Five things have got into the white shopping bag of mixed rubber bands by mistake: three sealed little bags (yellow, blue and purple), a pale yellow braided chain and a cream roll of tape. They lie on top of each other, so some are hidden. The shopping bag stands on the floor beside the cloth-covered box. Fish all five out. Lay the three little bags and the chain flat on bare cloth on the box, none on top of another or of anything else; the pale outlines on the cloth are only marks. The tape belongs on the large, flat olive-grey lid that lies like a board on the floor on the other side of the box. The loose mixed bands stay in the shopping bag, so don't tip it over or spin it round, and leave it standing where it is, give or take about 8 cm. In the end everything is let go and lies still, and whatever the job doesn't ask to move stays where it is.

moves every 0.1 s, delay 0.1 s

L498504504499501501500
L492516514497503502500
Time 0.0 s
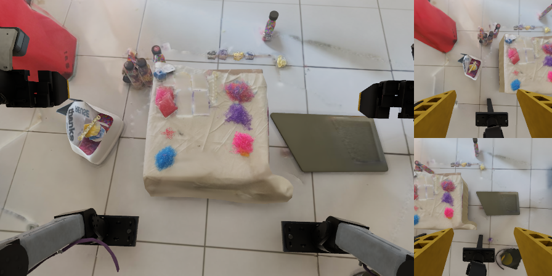C571 R590608306501589545600500497093 L415606313500588547600500499093

L482534528494507504500
L472556541491512506500
L461575548489517508500
L455589547489521508500
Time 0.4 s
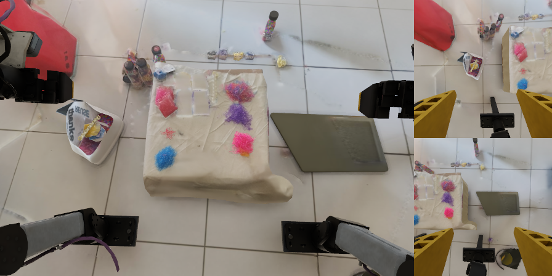C571 R590608306501589545600500497093 L409622322501594535600503491093

L452599540490525507500
L452604528492527505500
L456604516493528503500
L463597506495527501500
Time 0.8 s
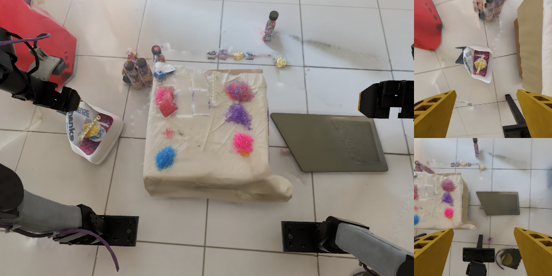C571 R590608306501589545600500497093 L393657329503599517596502471093

L473585500497526500500
L482567496499522498500
L490544497501517498500
L496522501503511498500
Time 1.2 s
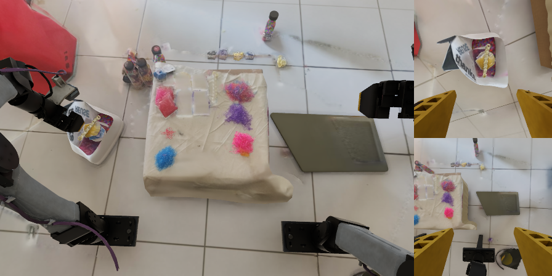C571 R590608306501589545600500497093 L385682327506599510588500453093

L501508503503507498500
L504504502502504497500
L505504498500503496500
L506505497499502496500
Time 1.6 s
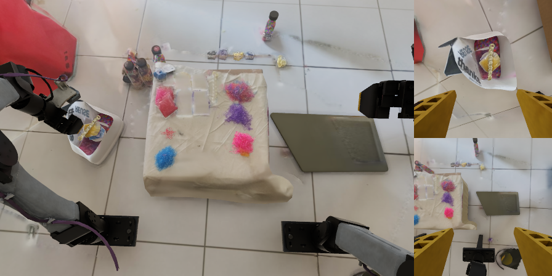C571 R590608306501589545600500497093 L383683328504599513586503448093

L506505496499502496500
L506505496499501496500
L507505495498501495500
L507505495498501495500
L507505495498501495500
L506505495498501496500
L506505495498501496500
L506505496499501496500
L506505496498501496500
L506505495498501496500
L507505495498501495500
L506505495498501496500
L506505495498501496500
L506505496498501496500
L506505495498501496500
L506505496499501496500
L506505496499501496500
L506505495498501496500
L507505495498501495500
L507505494498501495500
L507505495498501495500
L507514493498502496460
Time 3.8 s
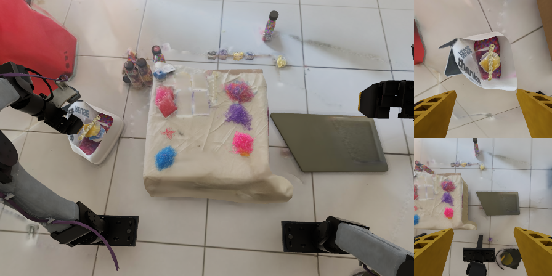C571 R590608306501589545600500497093 L384683328505599513585503448083

L507524491498503496460
L507535488497503496463
L507541488497504496483
L505541491498503497491
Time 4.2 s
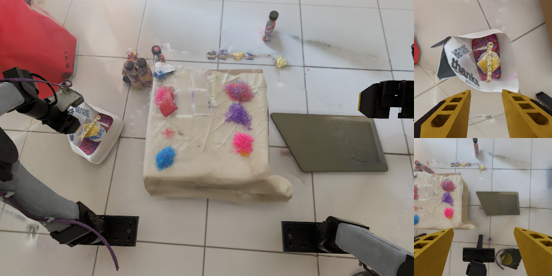C571 R590608306501589545600500497093 L385690326506599511584501446037

L503538494500502498500
L501527497
L501523497
L501521498
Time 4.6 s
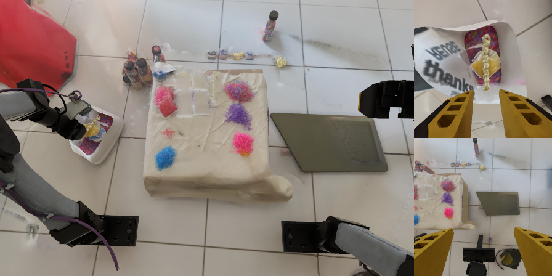C571 R590608306501589545600500497093 L385699325505599512584502445037

L503522496499501497500
L504519494498501496500
L505517493498501496500
L505515493498501497500
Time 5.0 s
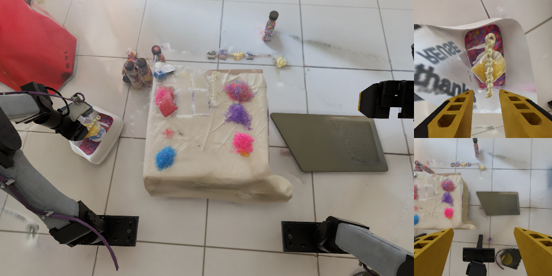C571 R590608306501589545600500497093 L384703326505599512583503445037

L505516493498500496500
L506515492498500496500
L506514492498500496500
L506514492498500496500
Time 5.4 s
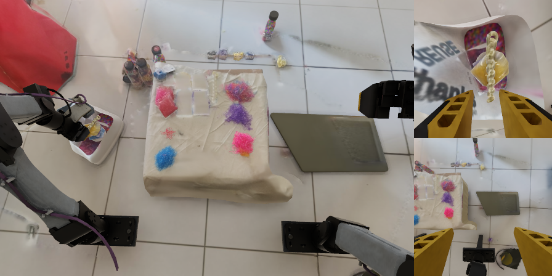C571 R590608306501589545600500497093 L384706326505599513583503445037

L506513493498500496500
L506512492497500496500
L506509492497500496500
L506508492497500496500
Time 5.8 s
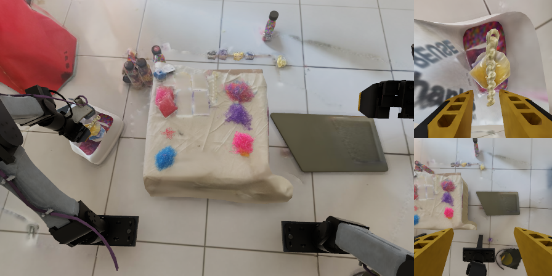C571 R590608306501589545600500497093 L384708326505599513583504445037

L506507492498500496500
L506507492498500496500
L506507492497500496500
L506507492497500496500
L506507492497500496500
L506507492497500496500
L506507492497500496500
L506507492497500496500
L506507492497500496500
L506507492497500496500
L505506493498500496500
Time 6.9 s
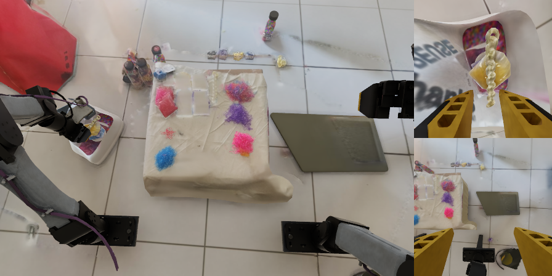C571 R590608306501589545600500497093 L384709326505599512583503445037

L504503495499500497500
L504501496
L504500496
L504500497
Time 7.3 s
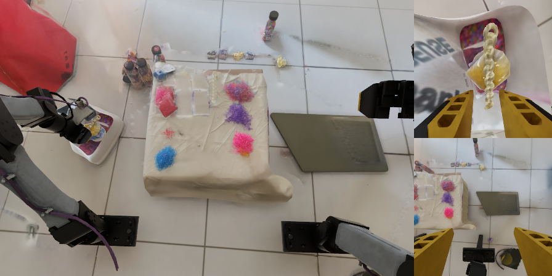C571 R590608306501589545600500497093 L385709325506599512584501445037

L504500497
L503500498
L503500498
L503500498
L503500498
L503500498
L503500498
L502500498
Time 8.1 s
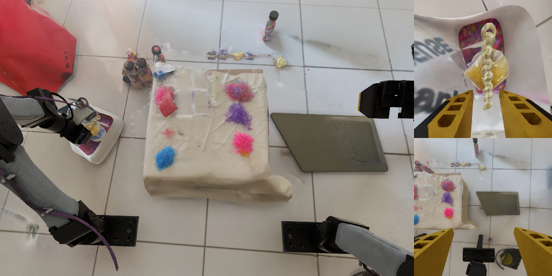C571 R590608306501589545600500497093 L385709325507599512584501445037

L502500498
hold
hold
hold
hold
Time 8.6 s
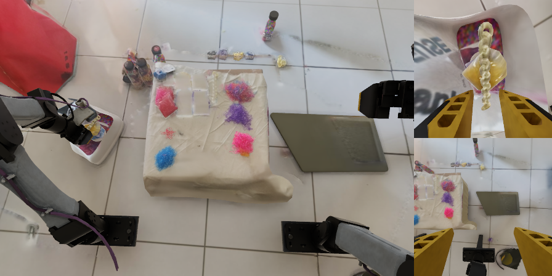C571 R590608306501589545600500497093 L385710324508599512584500445037

L500499500499501500463
L500499500499501500463
L500499500499500500486
L500499500499500500490
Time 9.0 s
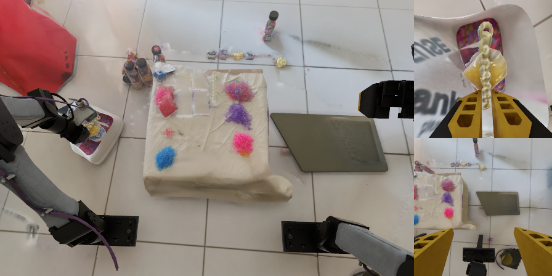C571 R590608306501589545600500497093 L385710324508599512583500445011

L500499500499500500490
L500499500499500500490
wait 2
L500490500
L499481501
L498469503
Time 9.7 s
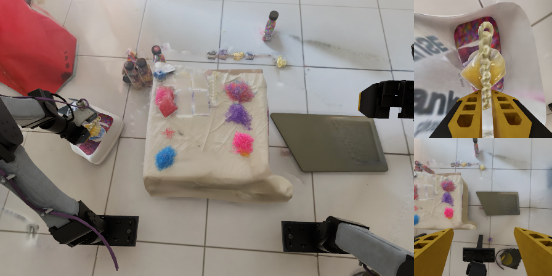C571 R590608306501589545600500497093 L386710323509599509583497445011

L496456506
L494438510504500503490
L493428512505500503490
L495436509504500502490
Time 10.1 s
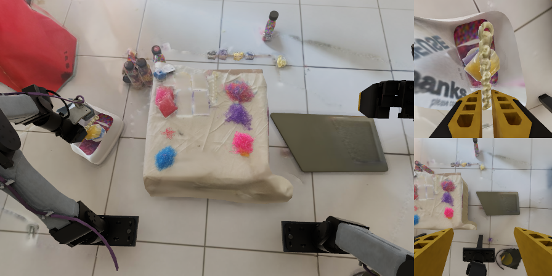C571 R590608306501589545600500497093 L386695324509599509583498445011

L497448505503500502490
L499468500
L500480499
L498484503
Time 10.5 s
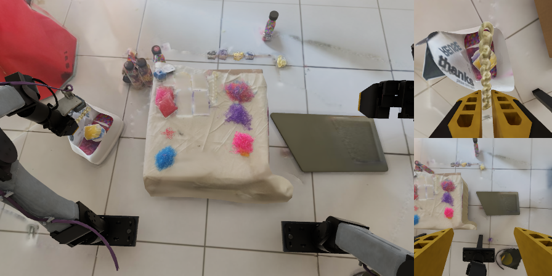C571 R590608306501589545600500497093 L386689323510599508583496445011

L496484506503500502490
L495484508504500502490
L495484508504500502490
L495484509505500503490
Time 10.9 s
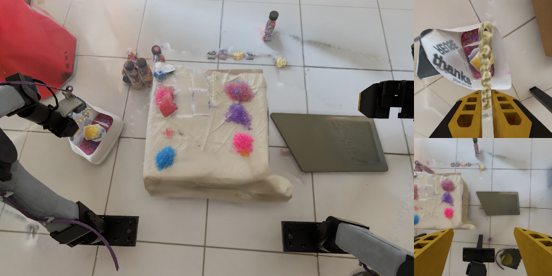C571 R590608306501589545600500497093 L387689322510599507583495445011

L495485509505500503490
L495484509505500503490
L495485509505500503490
L495485509505500503490
L495484509505500503490
L495485509505500503490
L495485509505500503490
L495485509505500503490
L495485509505500503490
L495485509505500503490
L495485509505500503490
L496488507504500502490
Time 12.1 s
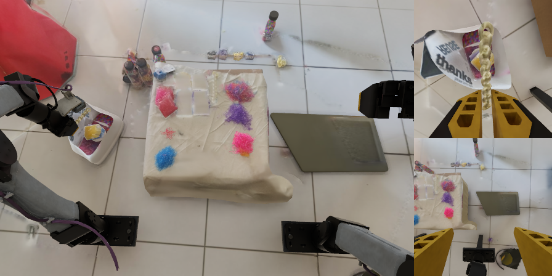C571 R590608306501589545600500497093 L386686323509599510583498445011

L497493505
L498498503
L499499502
L499499502
L499499502
L499499502
L499487502500503500490
L500475502500506500490
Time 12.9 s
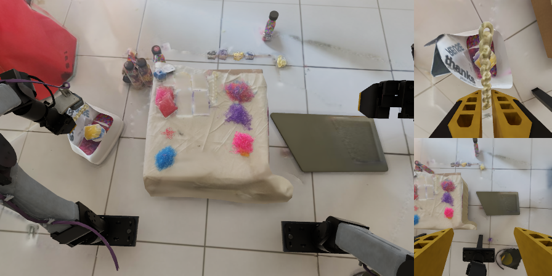C571 R590608306501589545600500497093 L386685324508599510583499444011

L509456499500511500490
L519444493500514500490
L531450487499515499490
L541463484498515499490
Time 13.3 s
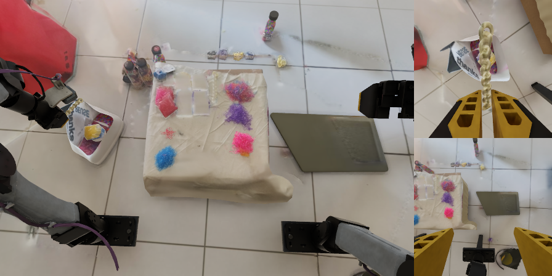C571 R590608306501589545600500497093 L387669325507599514577503437011

L536483485496512498490
L537495483495511497490
L539503479494510497490
L545505478494511497490
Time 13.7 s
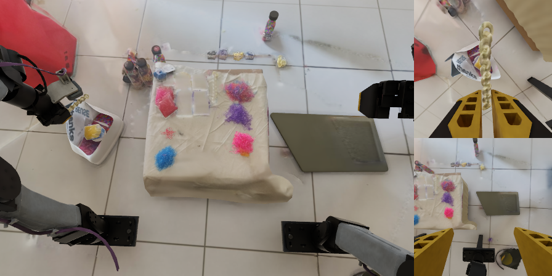C571 R590608306501589545600500497093 L397662323508599512569503428011

L548504479496511498490
L546505481497510499490
L545507481497509499490
L543507483497508499490
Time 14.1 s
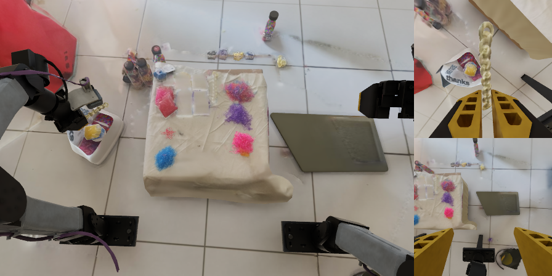C571 R590608306501589545600500497093 L412662318511599509557502418011

L542507483498508499490
L541507484498507499490
L541507484498507499490
L541507486499507500490
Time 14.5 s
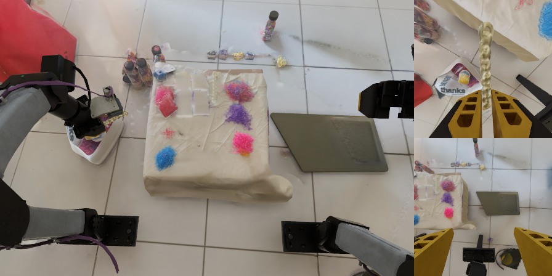C571 R590608306501589545600500497093 L426662313512599507546501411011

L541507485499506500490
L541507486499506500490
L540507488500506500490
L539507488500506500490
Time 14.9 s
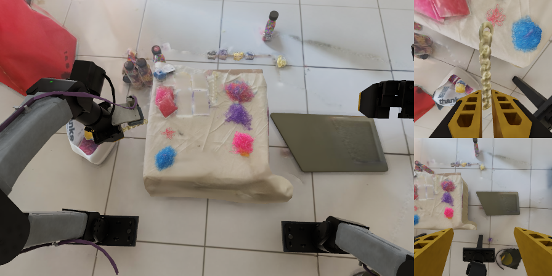C571 R590608306501589545600500497093 L440662309513599505535500406011

L539508488500506500490
L539507488500505501490
L539507488500505501490
L539507489500505501490
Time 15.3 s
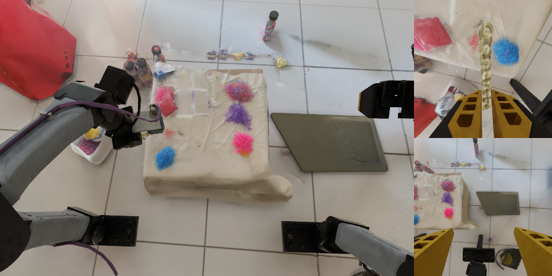C571 R590608306501589545600500497093 L454662304514599502524499403011

L538508491501505501490
L539508493501506501490
L540508496501506501490
L541508497501506501490
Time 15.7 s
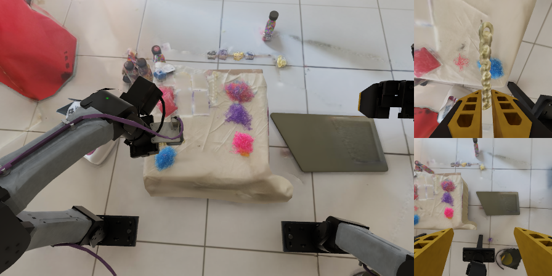C571 R590608306501589545600500497093 L467662298515599500511498401011

L542508497501506501490
L542510496501506502490
L543512497501506502490
L541518497502504502490
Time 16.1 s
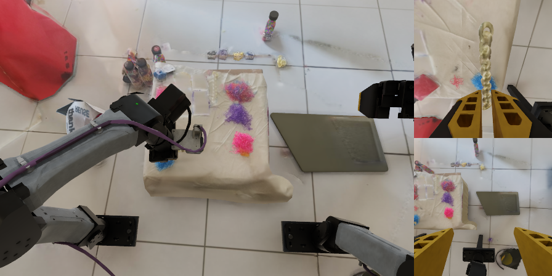C571 R590608306501589545600500497093 L479662295515599498501497400011

L538522497502502502490
L526520501
L517525505502498501490
L510528508503497501490
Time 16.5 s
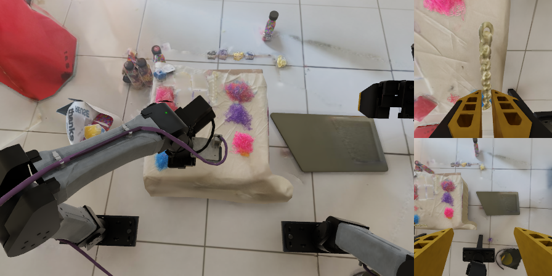C571 R590608306501589545600500497093 L488666293514599496497497400011

L508532507503497501490
L505532504502497502490
L501532501501498503490
L501529501501498503490
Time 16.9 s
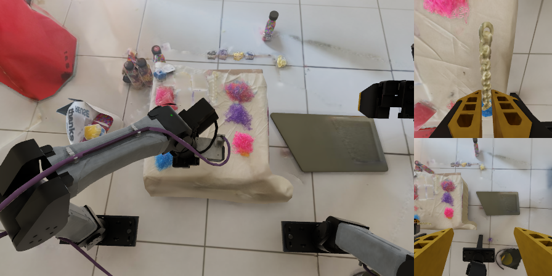C571 R590608306501589545600500497093 L490671294516599498498499400011

L500528501501498503490
L499527500501498503490
L498524500501498503490
L498524500500498504490
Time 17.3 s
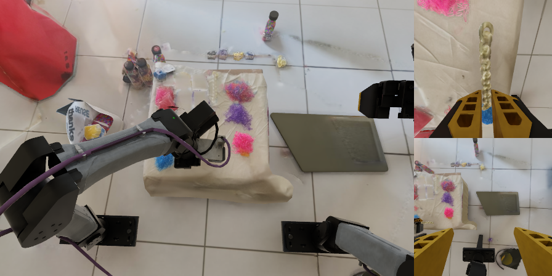C571 R590608306501589545600500497093 L490674294516599499498499400011

L498525500500498504490
L497527499500498504490
L497524499500498504490
L497521499500499504490
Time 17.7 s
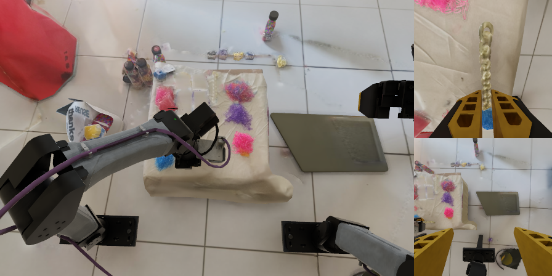C571 R590608306501589545600500497093 L490676294516599499498499400011

L497518499500499504490
L497518499500499504490
L497517499501499504490
L497517499501499504490
L497517499500499504490
L496517498500499504490
L496517498500498504490
L496517498500498504490
L496517498500499504490
L496517498500499504490
L496517498500499504490
L496517498500499504490
L496517498500499504490
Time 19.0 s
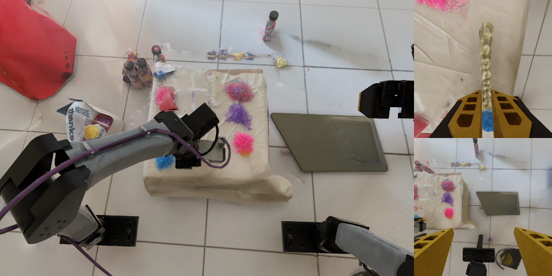C571 R590608306501589545600500497093 L491677295516599499498499400011

L496515498500499503490
L498509499
L500504501
L501501502
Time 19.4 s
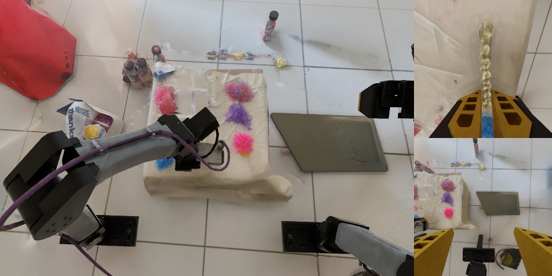C571 R590608306501589545600500497093 L489680294513599499499499400011

hold
hold
hold
L500501500500499501524
